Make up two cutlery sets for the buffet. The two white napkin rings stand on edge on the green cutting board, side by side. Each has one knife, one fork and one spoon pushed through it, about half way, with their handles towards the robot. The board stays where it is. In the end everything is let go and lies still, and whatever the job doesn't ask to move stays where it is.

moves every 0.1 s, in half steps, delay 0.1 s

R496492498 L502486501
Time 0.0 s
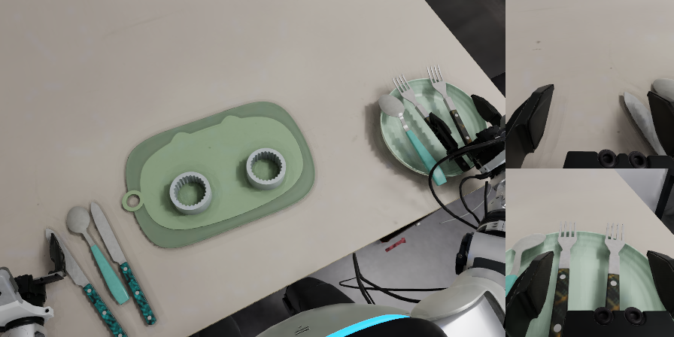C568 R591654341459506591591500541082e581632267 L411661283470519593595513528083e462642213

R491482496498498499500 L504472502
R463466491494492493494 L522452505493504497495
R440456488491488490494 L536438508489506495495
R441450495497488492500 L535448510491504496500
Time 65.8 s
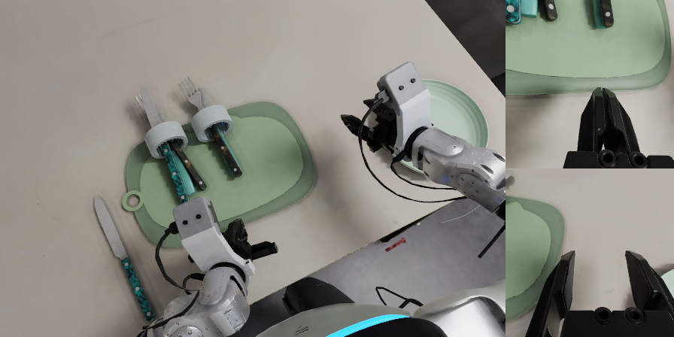C568 R545645334451550571583502556043e594608266 L498657290510566575591463520000e460640228

R506498502
hold
hold
hold
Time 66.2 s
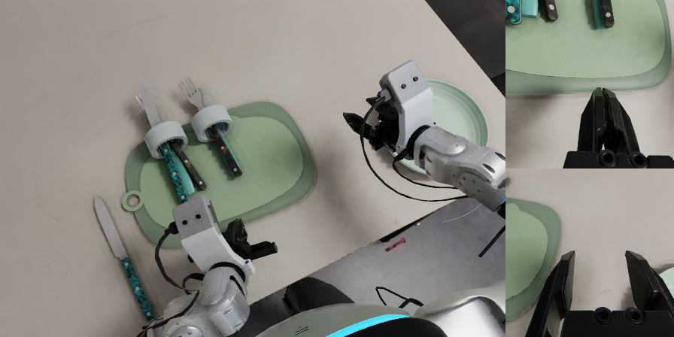C568 R546645334452550572583501555043e594608266 L498657290510566575591463520000e459640228

hold
L488500493499498502514
L476500485498496506506
L456500471497490512505
L443500461498486516500
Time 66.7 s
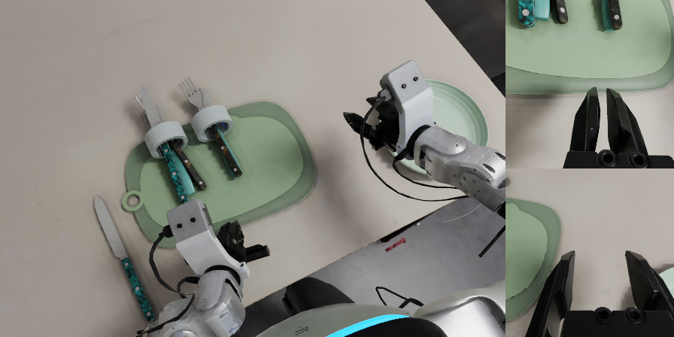C568 R546645334452550572583501555043e594608266 L493657287505567574592467523006e457638225

L447498465498488514500
L445494466500488515508
L439496464499486517508
L438496461499486517500
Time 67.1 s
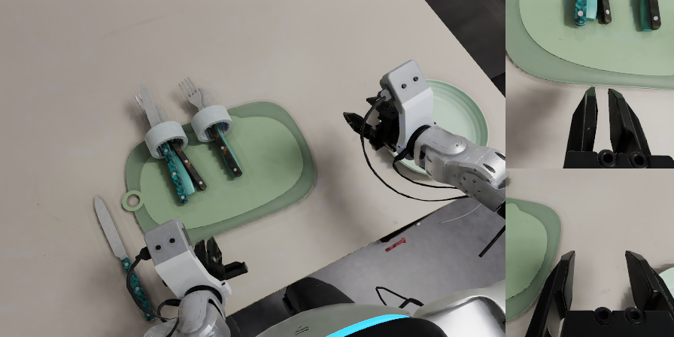C568 R546645334452550572583501555043e594608266 L482657280491568572592478532015e453634217

L437494463499486517508
L434494461499484517507
L435494464499486517500
L443496472502488516507
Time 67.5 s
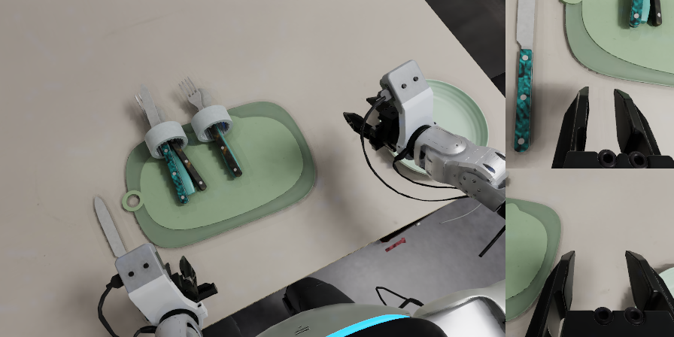C568 R546645334452550572583501555043e594608266 L470658272477569569591489541022e450627208

L469492487505494509507
L492492499
L502494501
L503498499
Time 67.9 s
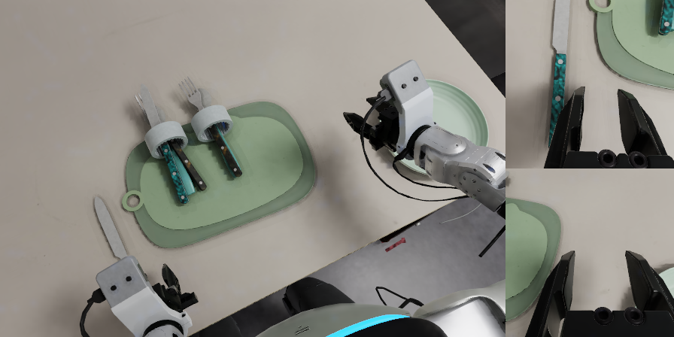C568 R546645334452550572583501555043e594608266 L465657271472566570590492544028e449623204

L503498497e496494505
L503498499
L505498498
L507498499
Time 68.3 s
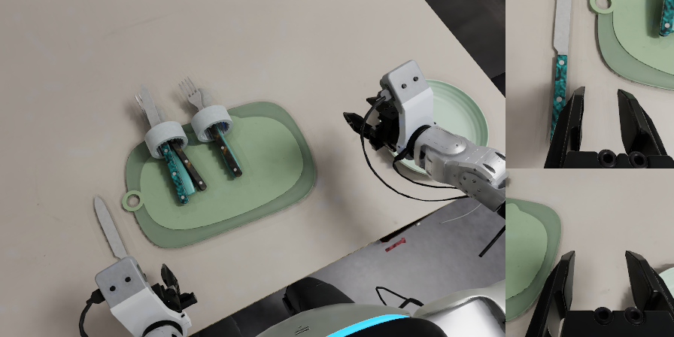C568 R546645334452550572583501555043e594608266 L465657270472566570590492544028e449622204

L504498500
L504496500
L504496500
L504496500
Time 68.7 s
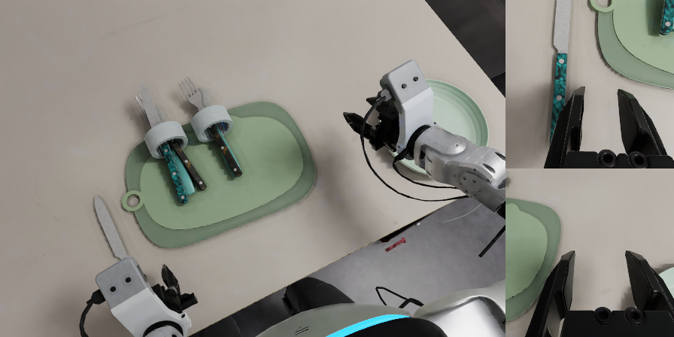C568 R546645334452550572583501555043e594608266 L465657270472566569590492544028e449622204

L506496502
L506496502
L506498500
L504498500
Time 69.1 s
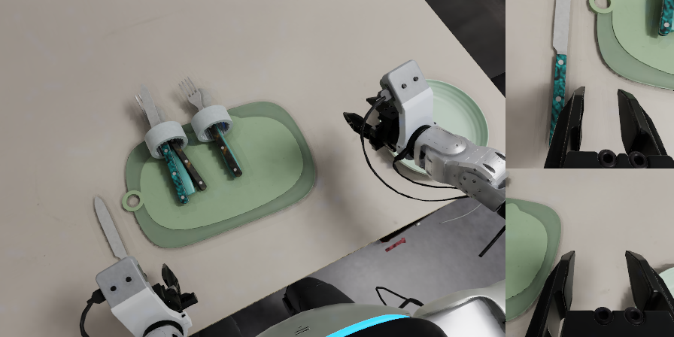C568 R546645334452550572583501555043e594608266 L465657270472566570590492544028e449622204

L504498500
L498500499500500500500
L492504499
L479510498498496504500
L463516500499494508500
L448524500497490512500
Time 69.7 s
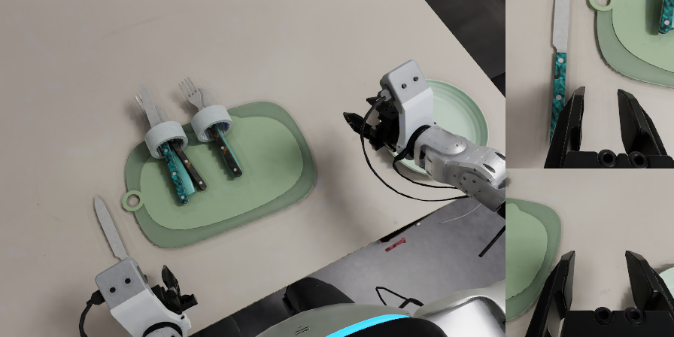C568 R546645334452550572583501555043e594608266 L465657270473566571590491542028e448621203

L432534496494486515500
L430542497494486515500
L434544496494486515500
L445546497495488513500
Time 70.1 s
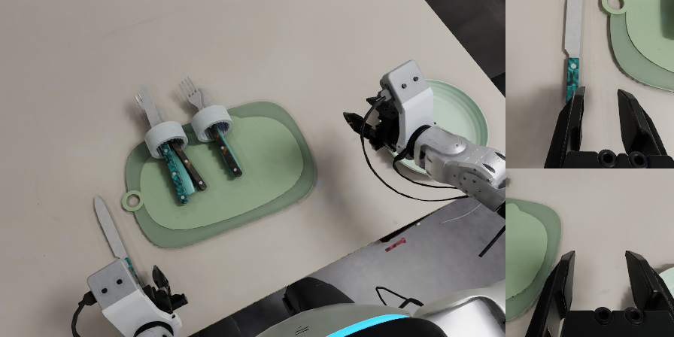C568 R546645334452550572583501555043e594608266 L460661271469564570589495545028e449620202

L456548497494490510500
L464546493492492508500
L466538492492492508500
L468528493494492508500
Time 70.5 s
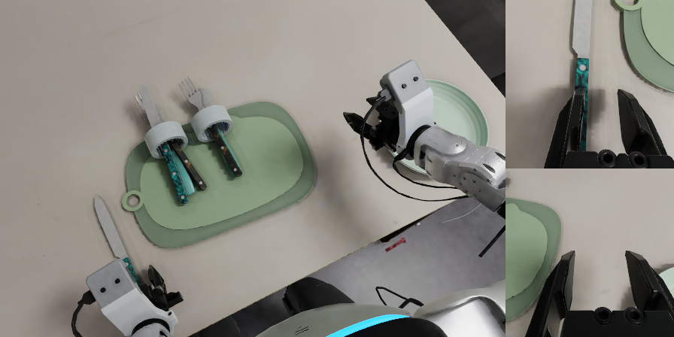C568 R546645334452550572583501555043e594608266 L458665271468564570589495546028e450622202

L469522491494492508500
L470522489492492508473
L470522489491492507473
L470522489491492507486
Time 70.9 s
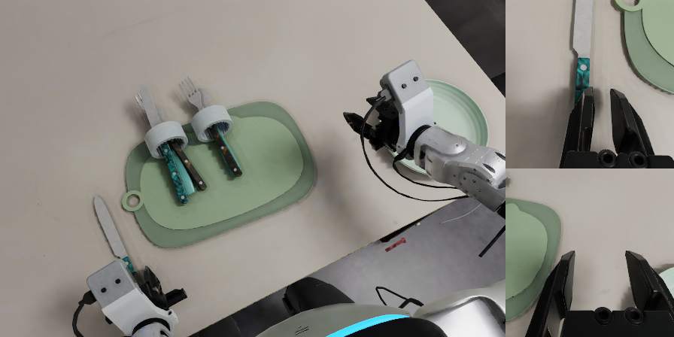C568 R546645334452550572583501555043e594608266 L457666271466564569588496547000e450623202

L477518493493494506500
L485512494494496504500
L493506497
hold
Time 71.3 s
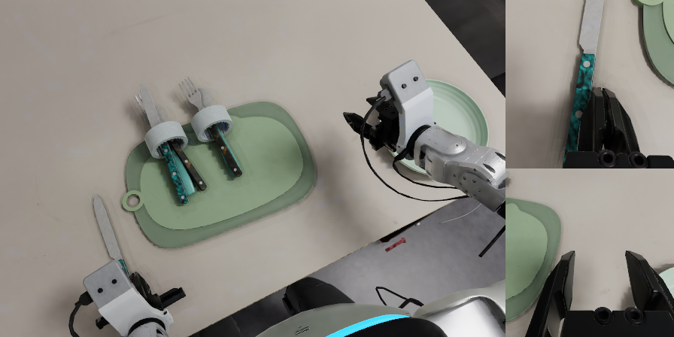C568 R546645334452550572583501555043e594608266 L455668270463565567587499549000e450623202

hold
L499488502
L500478500
L503458503503504497500
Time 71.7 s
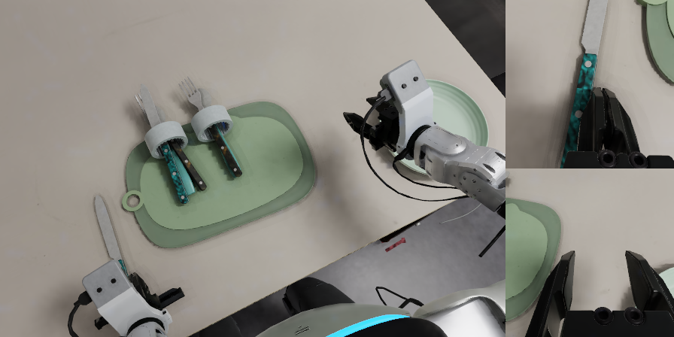C568 R546645334452550572583501555043e594608266 L454667270463566566587501549000e449621202

L506444507505506493500
L507458505505504493500
L508480506505502493500
L506494502
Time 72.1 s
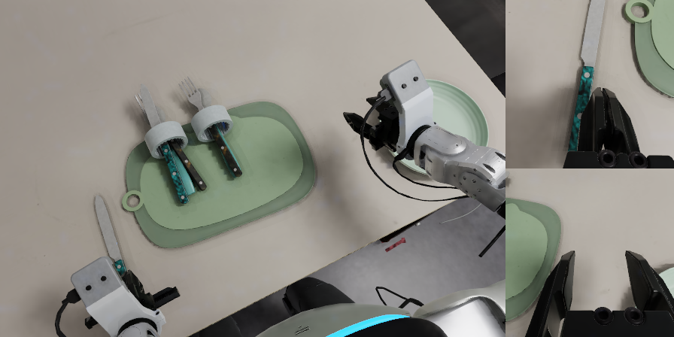C568 R546645334452550572583501555043e594608266 L454661270466565567588498547000e447616203

L501496503
hold
hold
hold
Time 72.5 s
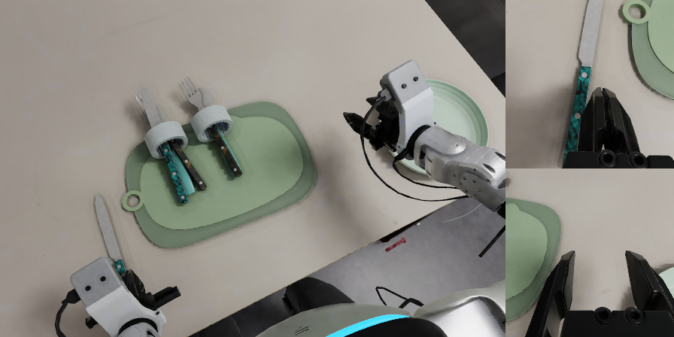C568 R546645334452550572583501555043e594608266 L455660271466565568588497547000e447616202

hold
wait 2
L498500499500500500514
L496500498499502502507
L493502497499504502511
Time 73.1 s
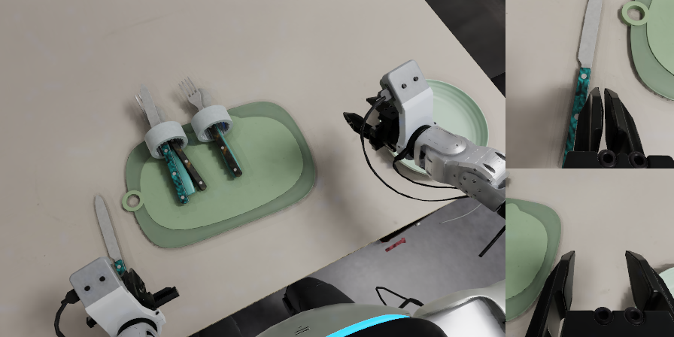C568 R546645334452550572583501555043e594608266 L454660271466565568589497546009e447615202

L489502495499504502506
L484502496498506504516
L484500498500506504512
L484502498500506504516
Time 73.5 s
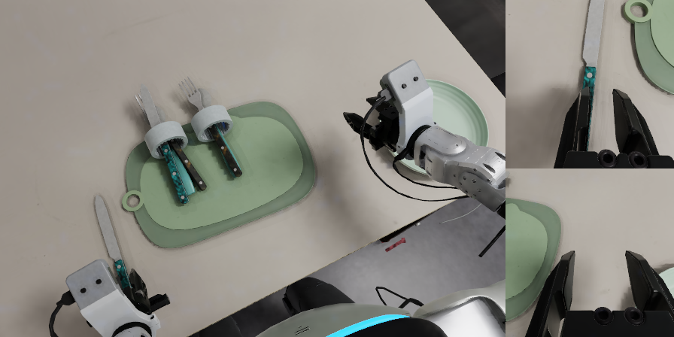C568 R546645334452550572583501555043e594608266 L453661269468565569590499543025e447612202

L486504498501506503511
L487508501501504503509
L488514502
L493518501
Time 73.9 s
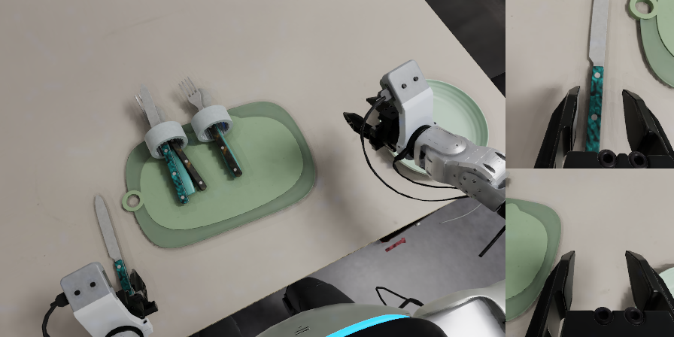C568 R546645334452550572583501555043e594608266 L451662269470565569591499541038e447611201

L496522500
L497518501
L497518501
L497516501
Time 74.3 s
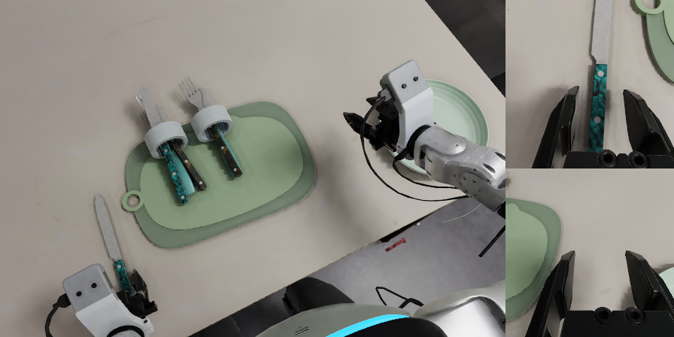C568 R546645334452550572583501555043e594608266 L451665269469565569591499541038e447614201

L497518501
L497514501
L498512499
L500508500
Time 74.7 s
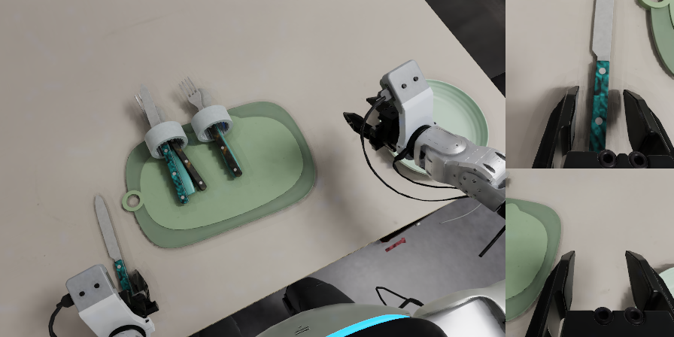C568 R546645334452550572583501555043e594608266 L450667269469565569591499541038e448616201

L500504500
hold
hold
hold
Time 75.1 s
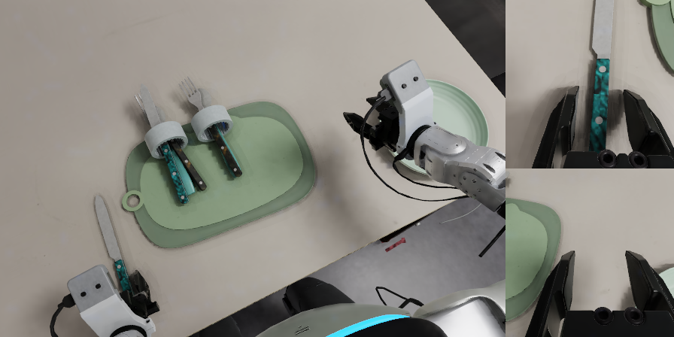C568 R546645334452550572583501555043e594608266 L451668269469565569591499541038e448616200

L498502499500502504462
L498502499499502502462
L499502502499502502477
L500502500500500500488
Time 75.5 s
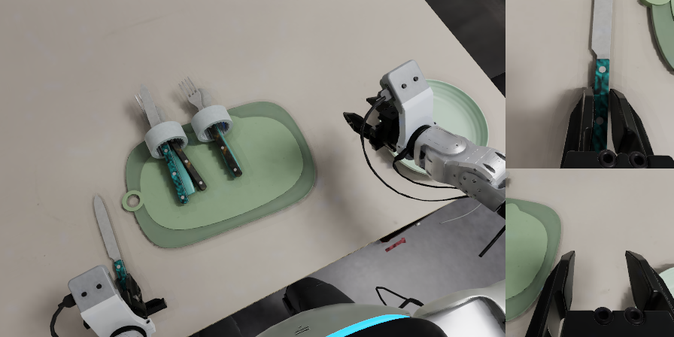C568 R546645334452550572583501555043e594608266 L450668269469565570592500540014e448616200

L500502500500500500488
L501500498500500500488
hold
hold
L501492498
